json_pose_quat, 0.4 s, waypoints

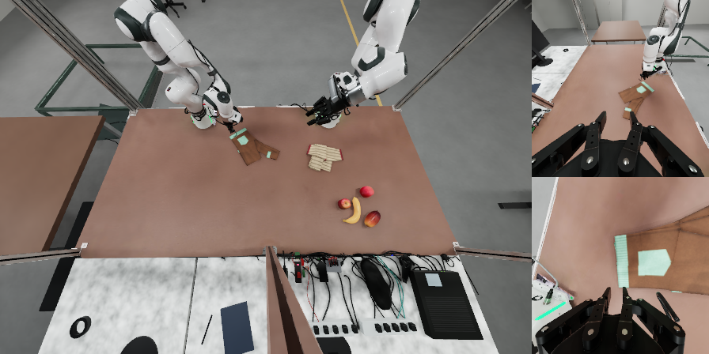R 137 -278 86, -14 -11 -98, 83 52 -17, 27. L 358 204 456, 1 -71 -71, -100 -1 0, 51. Camera 877 -12 1040, -35 1 -94, 1 100 0
{"right": {"position": [0.137, -0.278, 0.086], "rotation": [0.034, -0.481, -0.872, 0.081], "gripper": 0.027}, "left": {"position": [0.358, 0.204, 0.456], "rotation": [0.269, 0.657, -0.650, 0.271], "gripper": 0.051}}

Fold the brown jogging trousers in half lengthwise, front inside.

{"right": {"position": [0.131, -0.278, 0.052], "rotation": [0.040, -0.454, -0.885, 0.094]}, "left": {"rotation": [0.269, 0.658, -0.650, 0.270], "gripper": 0.050}}
